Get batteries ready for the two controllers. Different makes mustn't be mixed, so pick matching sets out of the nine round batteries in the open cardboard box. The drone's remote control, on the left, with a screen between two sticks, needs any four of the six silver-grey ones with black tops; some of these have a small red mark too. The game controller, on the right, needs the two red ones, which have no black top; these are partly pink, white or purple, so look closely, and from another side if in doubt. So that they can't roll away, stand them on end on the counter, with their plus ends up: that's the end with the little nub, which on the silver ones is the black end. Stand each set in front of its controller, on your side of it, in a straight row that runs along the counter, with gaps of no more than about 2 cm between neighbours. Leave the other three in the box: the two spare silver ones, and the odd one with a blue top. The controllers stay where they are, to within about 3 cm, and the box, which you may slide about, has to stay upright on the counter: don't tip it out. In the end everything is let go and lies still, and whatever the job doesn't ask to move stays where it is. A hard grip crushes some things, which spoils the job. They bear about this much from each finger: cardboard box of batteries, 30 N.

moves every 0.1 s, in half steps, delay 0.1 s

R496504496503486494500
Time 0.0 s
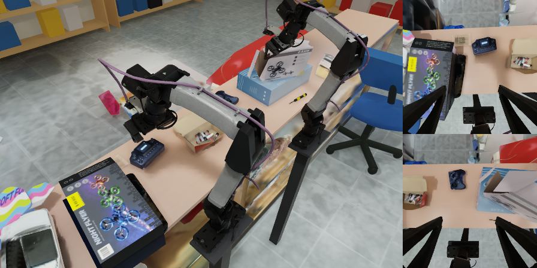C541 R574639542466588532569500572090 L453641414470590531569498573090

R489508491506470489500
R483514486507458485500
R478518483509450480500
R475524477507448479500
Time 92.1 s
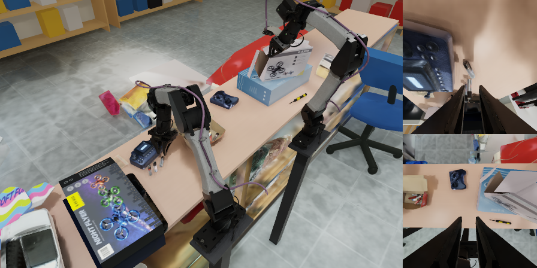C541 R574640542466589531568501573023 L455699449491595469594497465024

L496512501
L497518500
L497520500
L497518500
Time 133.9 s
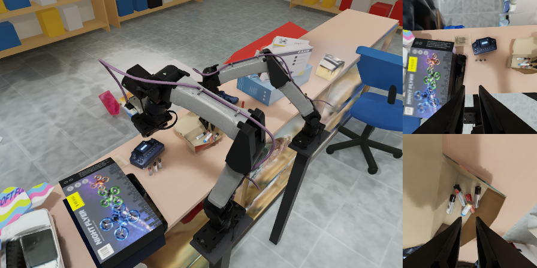C541 R503697482504600495592495460025 L453641414470590531569498573023

R500522503506498500496
R499528504506498500493
R499532504507498501500
R500534506507498501500
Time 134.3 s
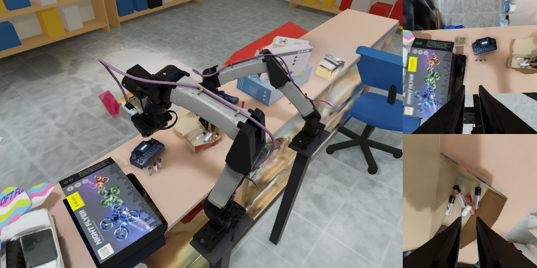C541 R503698482504600495592494460024 L453641414470590531569498573023

R499534504507498501500
R497532506507498501500
R496524504507498501500
R499524504507498501500
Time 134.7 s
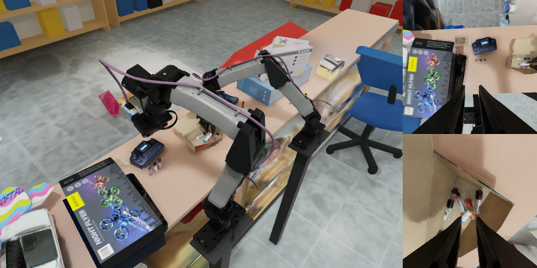C541 R504702483504600496592494460024 L453641414470590531569498573023

R499526504507498501500
R500524503506498503500
R499526501
R499526501
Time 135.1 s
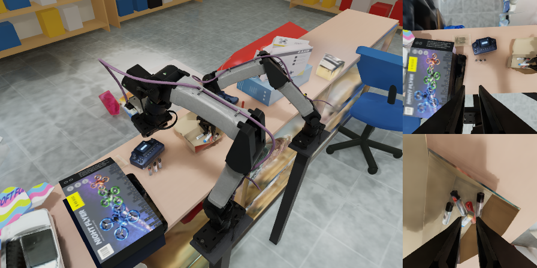C541 R504705483504600497592495460024 L453641414470590531569498573023

R496522501
R496516501
R499514501
R500512503
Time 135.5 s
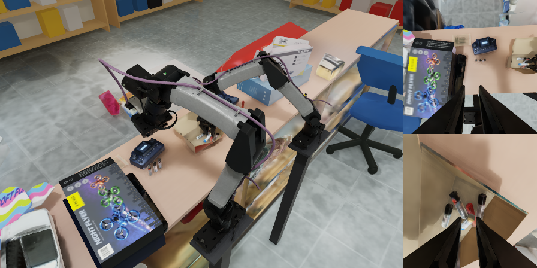C541 R503706483503600497592496460024 L453641414470590531569498573023

R501512501
R501512501
R501510501
R500506500
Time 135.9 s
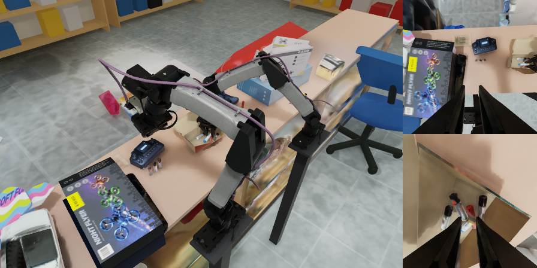C541 R504707483503600498592496460024 L453641414470590531569498573023

hold
R500500497501500499482
R501500499500500497482
R504500499500500497491
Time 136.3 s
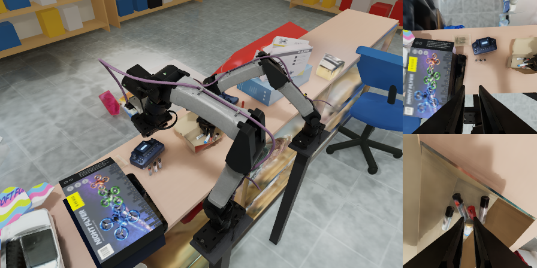C541 R503708484502600499592498461014 L453641414470590531569498573023

R503500497499500499494
R503500497499500499494
R503502497499500499494
R501490496
R500478494499498499490
R490468487499494499490
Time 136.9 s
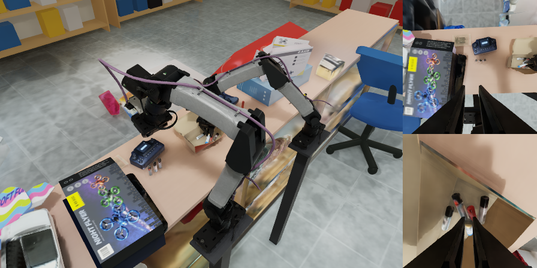C541 R503708483503600499592497461013 L453641414470590531569498573023

R480460480499492499490
R471468470499490501490
R476480467500490500490
R488492473499492499490
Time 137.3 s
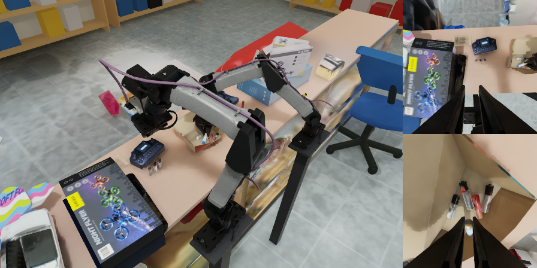C541 R499704480503600499593497463013 L453641414470590531569498573023

R490500482499494499490
R490502490
R487500493499496501490
R487500493
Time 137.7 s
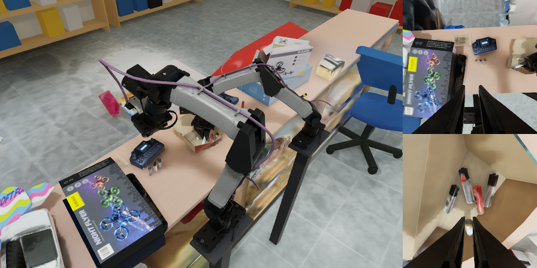C541 R498706477505600500594495466013 L453641414470590531569498573023

R489500491497494503490
R492502491497494503490
R493506493499494501490
R493506493497494503490
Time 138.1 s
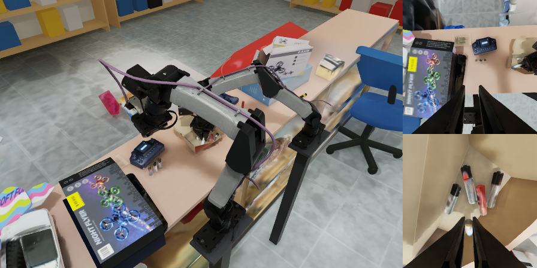C541 R497707476505600500594495466013 L453641414470590531569498573023

R493504493497494503490
R493500493499494504490
R493500493499494504490
R493500493499496504490
R493500493499496504490
R493500493
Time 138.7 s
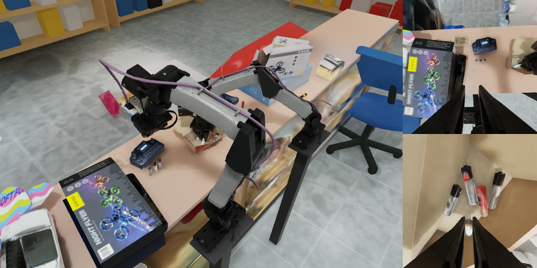C541 R497708476505600500594495467012 L453641414470590531569498573023

R496500493
R496500493497498503514
R496500493497498503508
R496498493497498503506
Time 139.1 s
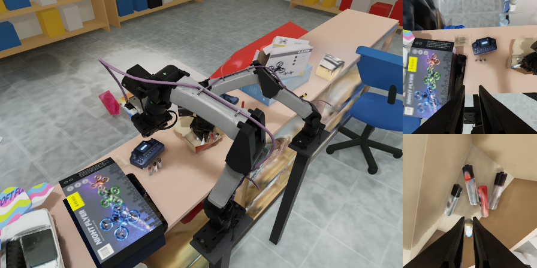C541 R497708476505600500595496468018 L453641414470590531569498573023

R497494500
R498492510
R500492511
R500492508
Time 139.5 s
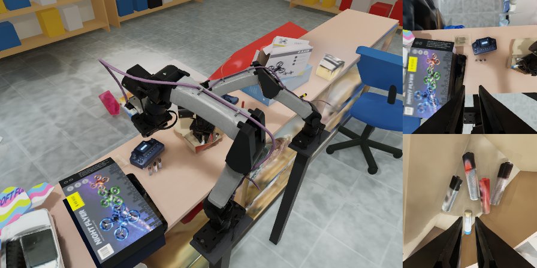C541 R496709474504600499595496470020 L453641414470590531569498573023

R503480511
R504468513501504499500
R510454524500506500500
R514442531501508501500
R524434544500498508500
R529424553498486516500
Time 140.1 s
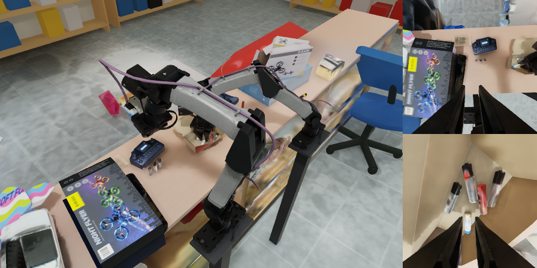C541 R498706476505600499595495469020 L453641414470590531569498573023

R528426554498476524500
R509436550498470530500
R498454538498470530500
R493470530501470530500
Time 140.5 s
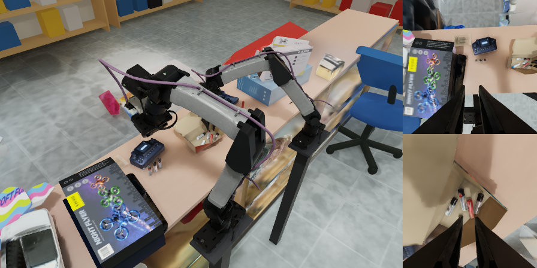C541 R505698485500600498597500477020 L453641414470590531569498573023

R493478524503472528500
R491478523503474525500
R484472521503478525500
R481478518503478525500
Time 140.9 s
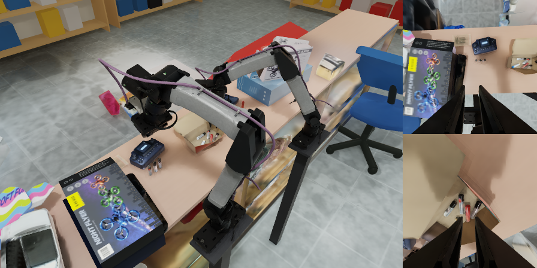C541 R508698488493600497599507490020 L453641414470590531569498573023

R484484515503478525500
R486490514504478524500
R484488513504478524500
R479482510503486523500
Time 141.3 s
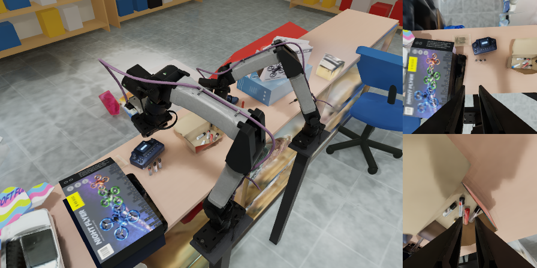C541 R509699490487599496599513501020 L453641414470590531569498573023

R477476508503492520500
R476472507503496517500
R480474505501498516500
R486474506501498513500
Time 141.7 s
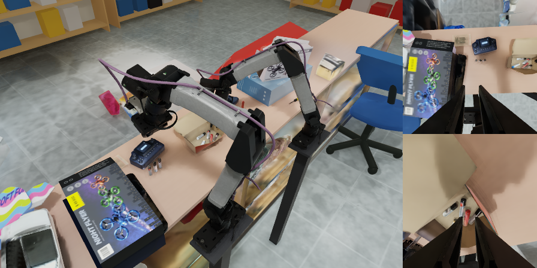C541 R509700490484599496599516505020 L453641414470590531569498573023

R487476504501500513500
R489478506501500510500
R493488504500500506500
R497498503
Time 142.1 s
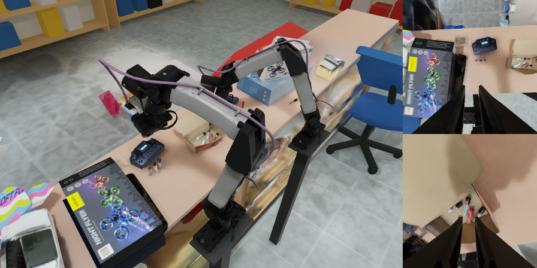C541 R507697491479598497598521506020 L453641414470590531569498573023

hold
hold
hold
R499510499499500501490
R497516497497502503490
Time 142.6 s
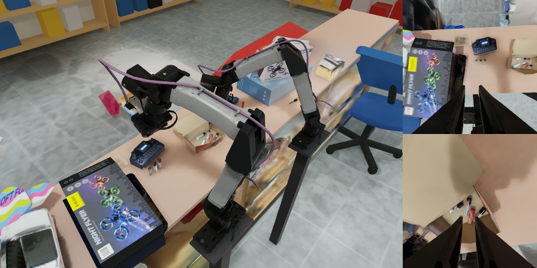C541 R507697491478598496597522506018 L453641414470590531569498573023

R496524499497502503504
R494526497496502504507
R490526498496504504500
R492528500496504504500
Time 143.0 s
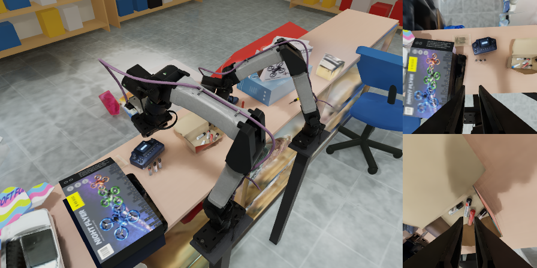C541 R506699491477597495597524506018 L453641414470590531569498573023

R492530500496504504500
R492534500494504503500
R492536500494504503500
R490538498496504501500
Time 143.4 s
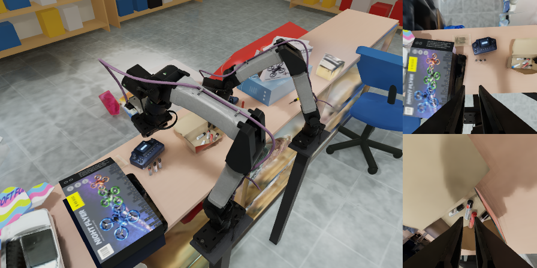C541 R505701491473596494596527505018 L453641414470590531569498573023

R493544499496504499500
R494548500497504497500
R496550499497504494500
R499548499497504494500
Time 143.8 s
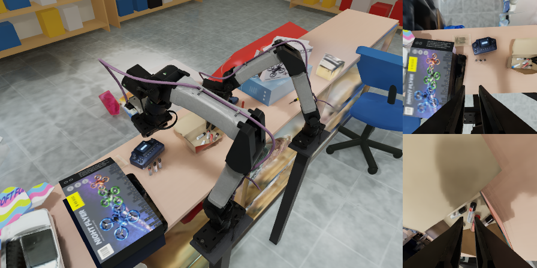C541 R504703491471595493595530505018 L453641414470590531569498573023

R499542499497504494500
R499540499497504494500
R500542500497504494500
R500542500499504493500
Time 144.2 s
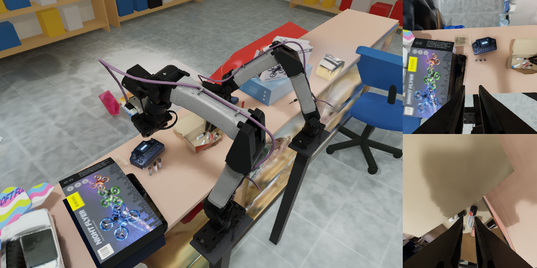C541 R503706491471595492595530505018 L453641414470590531569498573023

R503538500499504493500
R503532500497504494500
R503528500499504496500
R503528500499504496500
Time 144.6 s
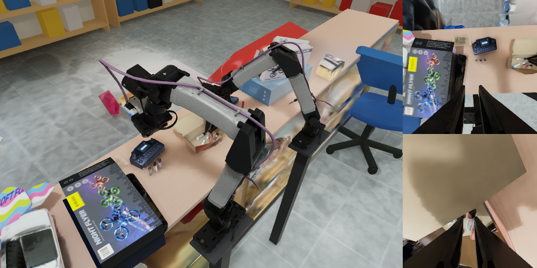C541 R502708491471595492595529505018 L453641414470590531569498573023

R506528500499506493500
R506528500499504493500
R506528500499504493500
R506526500499502493500
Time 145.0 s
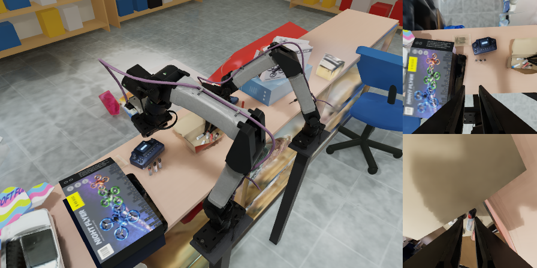C541 R502708491471595492595530504018 L453641414470590531569498573023

R506526500500502494500
R506518500500502494500
R504510499500502494500
R503502500500502494500
R503494500500502494500
R503496500500502494500
R506496500
R511500500
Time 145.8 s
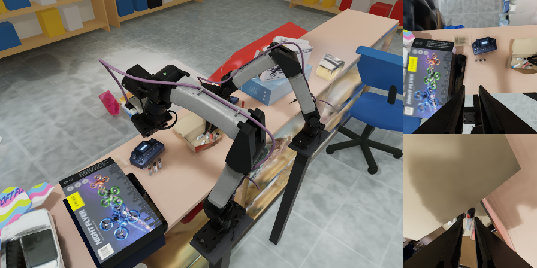C541 R502708491472596492596529503018 L453641414470590531569498573023

R508500500
R508502500
R503504500
R503510500
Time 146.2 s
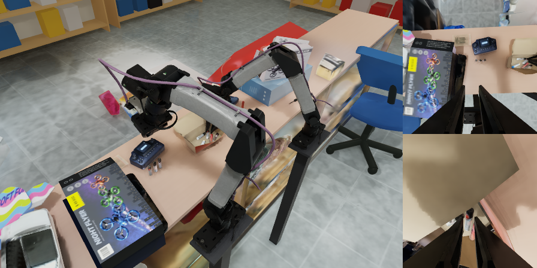C541 R503708491472596492596528503018 L453641414470590531569498573023

R501510501
R500514500
R500518500
R500520500
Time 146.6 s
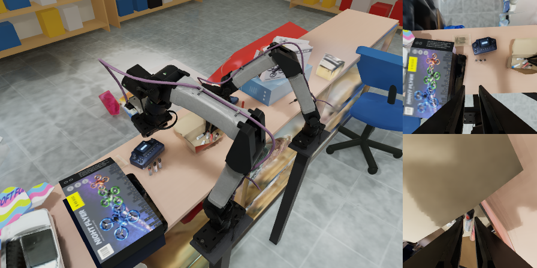C541 R502708491472596492596528503018 L453641414470590531569498573023

R500522500
R500522500
R500520500
R501520501
R501520501
R503520500
R503520500
R503520500
R503520500
R500522500
R499522501
R494524500
R490526501
R492526500
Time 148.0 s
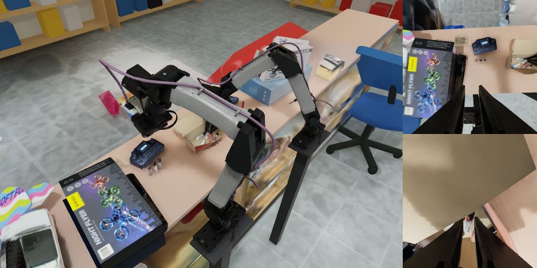C541 R502709490471595492596529503018 L453641414470590531569498573023

R496526501
R500526500
R500526500
R500526500
R500526500
R500526500
R501526501
R504516501
R506508500
R506508500501500496488
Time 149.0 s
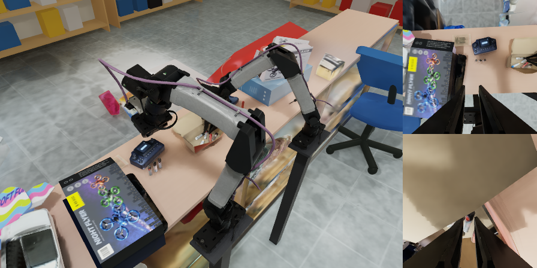C541 R501709490471595491596529503018 L453641414470590531569498573023

R506508500501500496488
R506508500501500496493
R507508501503500494494
R507508501503500494495
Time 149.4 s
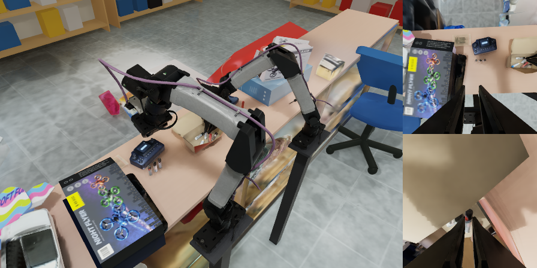C541 R501709490471595491596529502012 L453641414470590531569498573023

R507508501503500494495
R510498502
R513486502
R514470503
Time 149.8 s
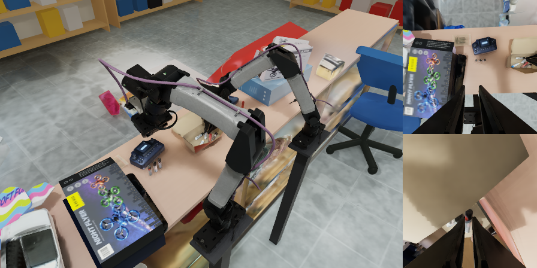C541 R501709490471595491596529502012 L453641414470590531569498573023

R514454503
R514432503
R510410502
R503384500500498506490
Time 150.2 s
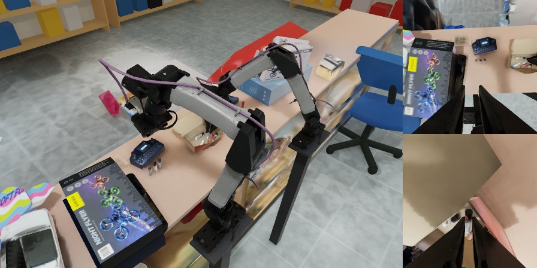C541 R503708491476597492597524502012 L453641414470590531569498573023

R497364497501498510490
R496384499500498511490
R499414499500498511490
R503444497500498508490
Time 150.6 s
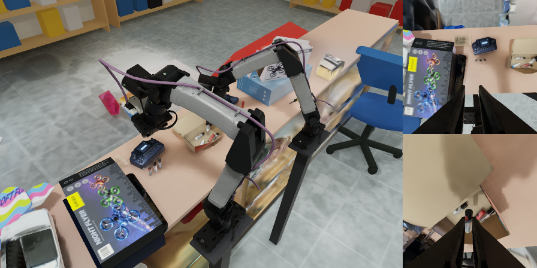C541 R503697491476597493597524502011 L453641414470590531569498573023

R503456497500498506490
R497454497500498508490
R494454497500498511490
R490454498500498511490
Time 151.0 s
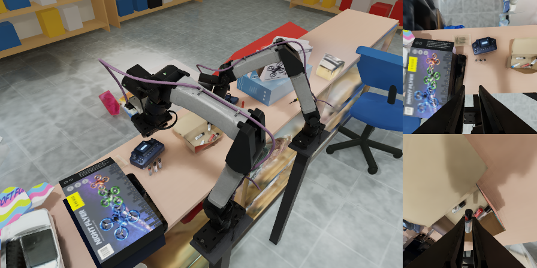C541 R504696491478597493597523502011 L453641414470590531569498573023

R490462498500498511490
R493480499500498506490
R497498497
R499504499
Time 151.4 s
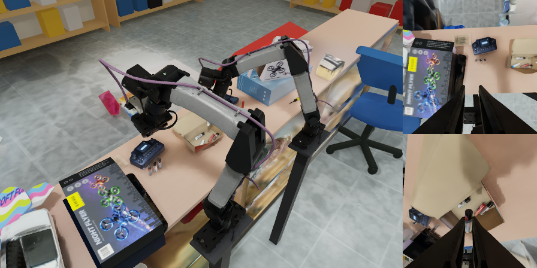C541 R503690491473596493596527503011 L453641414470590531569498573023

R499506499
R499506499
R500506497
R500506497
R501506499
R500506500
R500506500
R500506500
R500508500
R501508499
R503508500
R501506501
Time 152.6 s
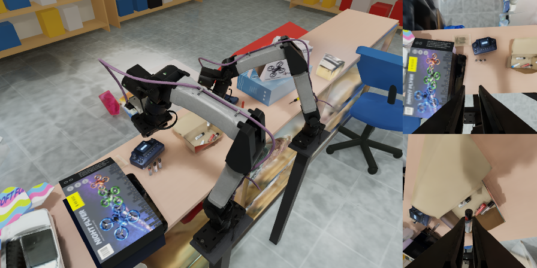C541 R503690491473596493596527503011 L453641414470590531569498573023

hold
hold
hold
hold
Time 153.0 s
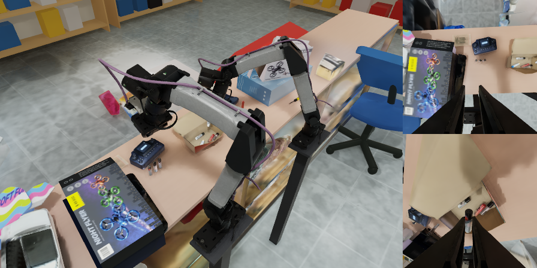C541 R503690491473596493596527503011 L453641414470590531569498573023

hold
R493484493508496506490
R486470486518490510490
R478462480530484516490
R469452474539478523490
R458444474544476530490
R452438480548476534490
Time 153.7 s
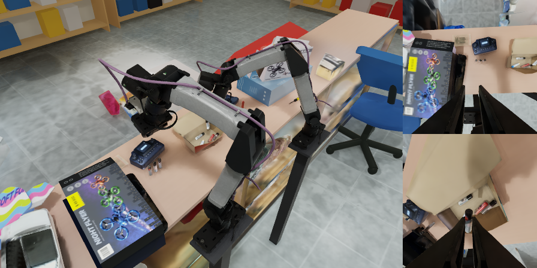C541 R502690486471596500595528515011 L453641414470590531569498573023

R451438481549478536490
R449440480549478536490
R447444474549478536490
R444442471549480536490
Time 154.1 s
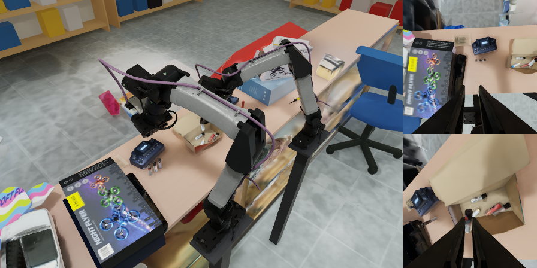C541 R496687480459590514587535535011 L453641414470590531569498573023

R438446468549480536490
R437452467549480536490
R432462465551480534490
R430470462549480533490
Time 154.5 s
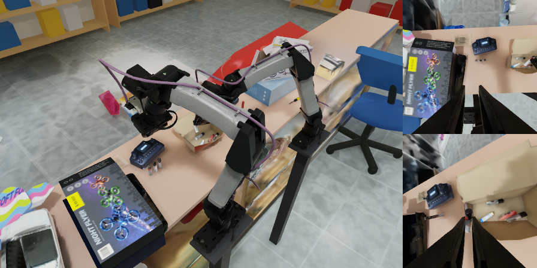C541 R489682472444579525576537554011 L453641414470590531569498573023

R430472460549480533490
R428468458549480536490
R427464457546480539490
R427464454545480540490
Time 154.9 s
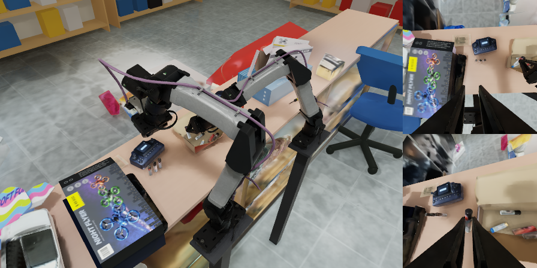C541 R481684465433567532563529572011 L453641414470590531569498573023

R430470454545480540490
R433474454546480539490
R438482457545480540490
R444486460545480540490
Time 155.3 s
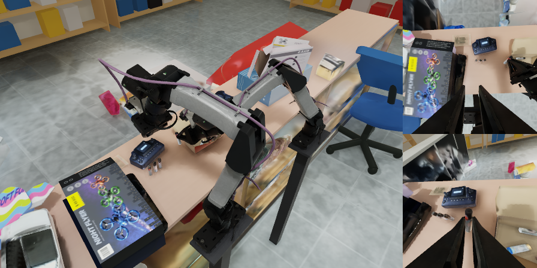C541 R471686457420550534548519585011 L453641414470590531569498573023

R449494463543480539490
R455498463543480539490
R461508466535484536490
R468510470525488531490
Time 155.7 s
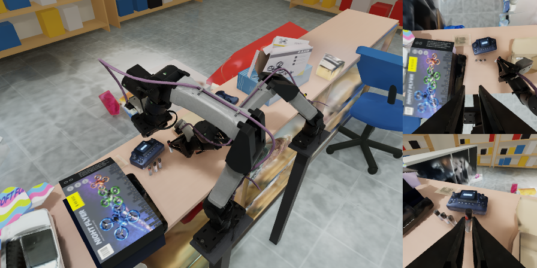C541 R464692452411533531534504594011 L453641414470590531569498573023

R475506474517492528490
R479488479508496526490
R482476481503498525490
R485470484497500523490
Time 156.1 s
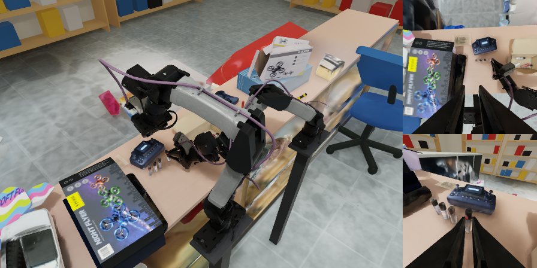C541 R461702449408526529529494596011 L453641414470590531569498573023

R487476487496502521490
R490484490494502517490
R494490491494502514490
R494490491494502514490
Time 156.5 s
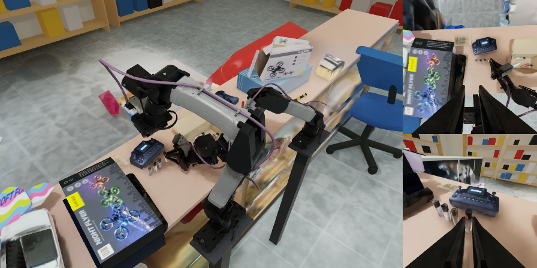C541 R460703448407522529528494596011 L453641414470590531569498573023

R494488491494502514490
R493486490494502514490
R494480491494502514490
R494476491494502514490
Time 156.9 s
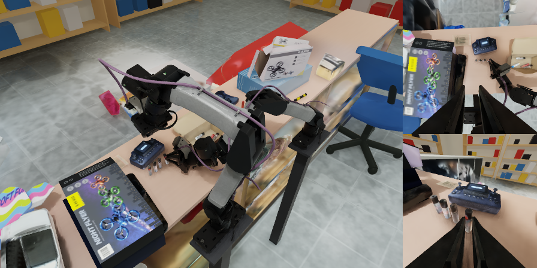C541 R460705448407522529528494596011 L453641414470590531569498573023

R496474493494502514490
R496474493494502514490
R497474491494502514490
R497476491494502514490
